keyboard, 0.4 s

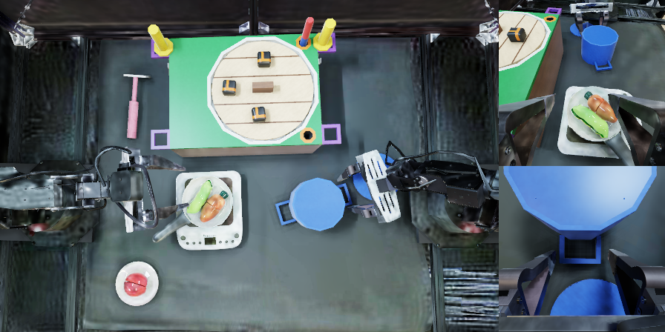R 223 816 26, -41 90 -12, -30 -1 95, 61. L -144 680 33, 87 50 7, 10 -3 -99, 61. Camera 851, -1 99 11, 100 1 0

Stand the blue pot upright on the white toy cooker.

R> a5 f17 s2 k1 l1
